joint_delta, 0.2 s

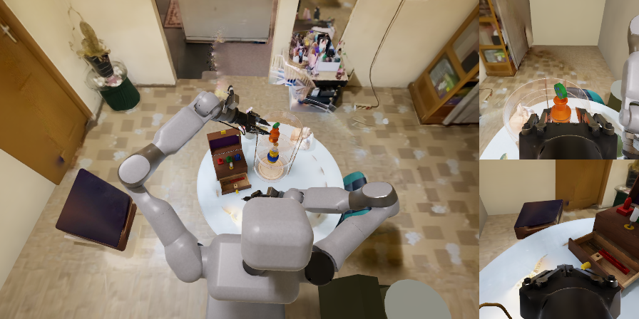R joints -142 -41 74 121 70 -1 0, 351 46 85, 18 78 -60, 98 -21 1, 0. L joints -62 -55 82 -77 -90 23 56, 543 -56 449, 4 -84 -54, -100 -5 0, 43. Camera -93 43 1331, 48 2 -88, 5 -100 0

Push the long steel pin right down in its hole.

R451500512523544500639500 L480566521481526503530501
